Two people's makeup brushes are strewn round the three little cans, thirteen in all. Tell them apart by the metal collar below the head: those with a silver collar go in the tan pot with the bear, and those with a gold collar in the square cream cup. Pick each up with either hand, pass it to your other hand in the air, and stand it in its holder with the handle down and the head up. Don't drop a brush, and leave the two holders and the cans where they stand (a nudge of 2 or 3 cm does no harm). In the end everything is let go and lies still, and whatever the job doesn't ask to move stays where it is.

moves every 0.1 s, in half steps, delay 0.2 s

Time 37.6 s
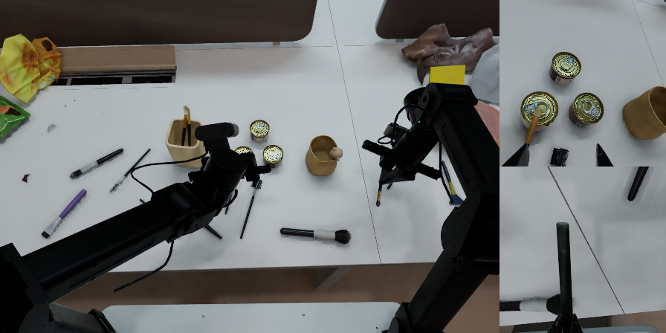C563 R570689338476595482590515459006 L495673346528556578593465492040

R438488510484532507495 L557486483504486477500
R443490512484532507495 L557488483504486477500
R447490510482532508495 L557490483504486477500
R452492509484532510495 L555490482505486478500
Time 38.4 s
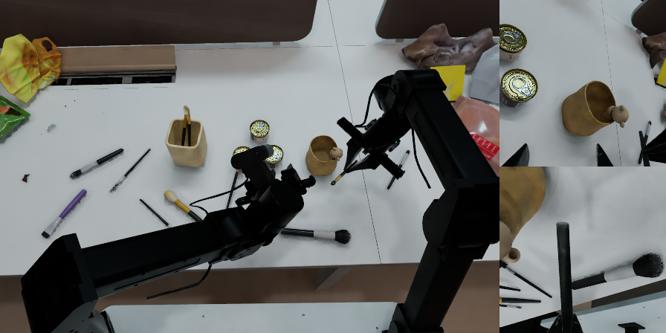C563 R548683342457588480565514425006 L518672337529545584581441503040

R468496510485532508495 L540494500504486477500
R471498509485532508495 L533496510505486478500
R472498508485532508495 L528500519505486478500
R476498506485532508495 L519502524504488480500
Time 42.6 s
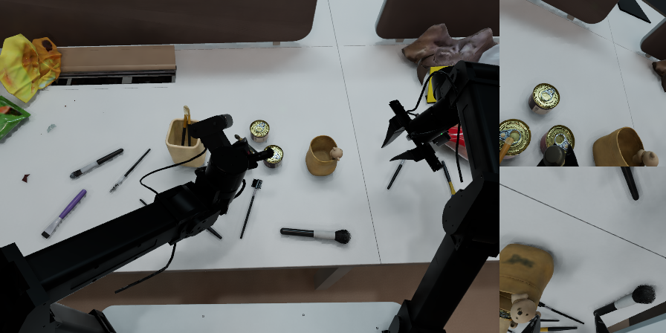C563 R576682353461592497544516412032 L494663351527542586587451497006

R552532510506480481500 L439484503503512521494
R543534508503478481500 L439482503502512520494
R540534508503478481500 L439482503502512520494
R532534506504478480500 L439482503500514521494
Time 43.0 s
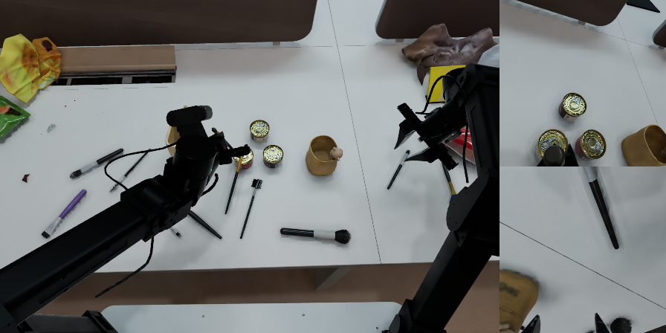C563 R585687354470595498555516418032 L482659352527545585592463491006

R529534506504480480500 L441482505502514520494
R523534504504480480500 L444480507502514520494
R519530506504480480500 L444476513502512520494
R515526505504478480500 L451476524502512520494
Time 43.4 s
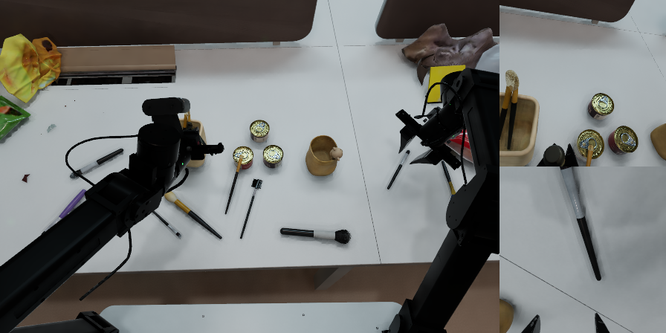C563 R590692355479598497566512426032 L469657354526549583595474485006

R512522505507478480500 L456478533502512520494
R509520505507480480500 L481486547503514518494
R510518506504480480500 L502494557502514520494
R510516506504482483500 L517506560502514520494
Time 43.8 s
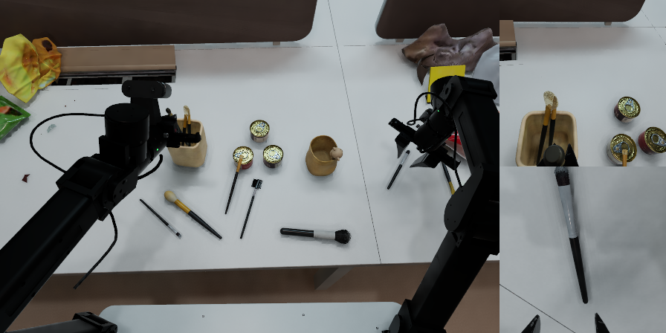C563 R591698355490599497576506436032 L459652361524551582597488479006

R510516503503486484500 L519514558503512518494
R507510504503492490500 L513536540497508510494
R506504505502496491500 L508548525493504502494
R507500504502498494500 L507552514491502495494
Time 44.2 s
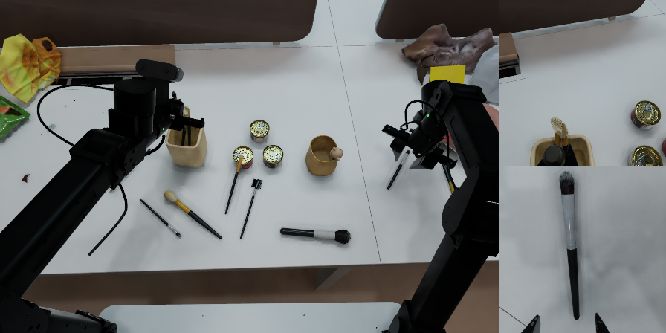C563 R592700355497600498582501442032 L461657371524556579596499472006

R507500504 L504552511491502495494
R506500502 L503550508491502495494
R506500502 L505544507492502493494
R506500502 L505538507495500493507
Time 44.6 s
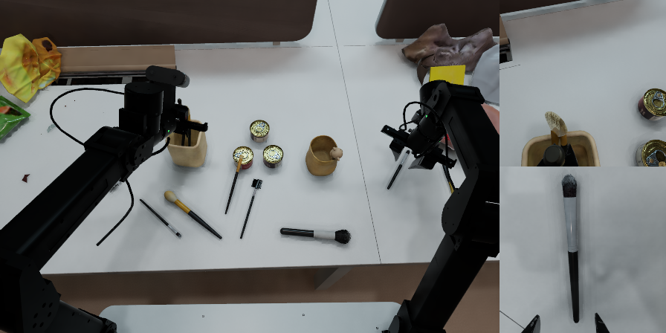C563 R592700355498600499582501443032 L461667373524561575596497471006

L503536505495500493500
L503532505494500495500
L503530505494500495500
L503526505494500495500
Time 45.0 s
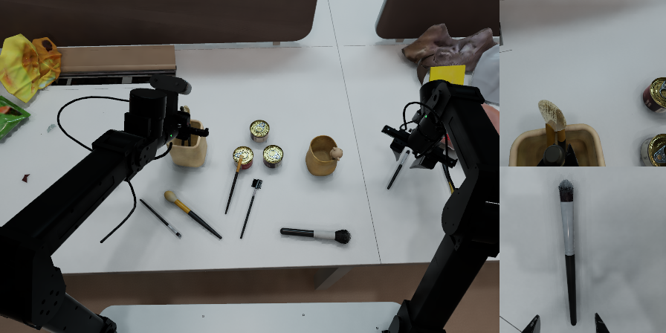C563 R592700355499600499582500443032 L461674373525564573596495471006

L505524504497500495500
L505522504497500495500
L505518504497500495500
L503510503
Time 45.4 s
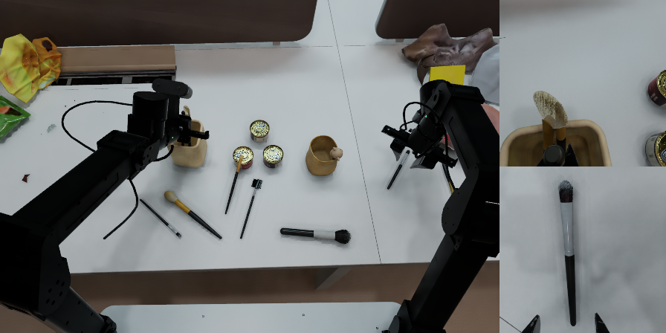C563 R593700355500600499582500443032 L461680374526567570596493472006

L503508503
L503510503498500496500
L504510501
L504510501
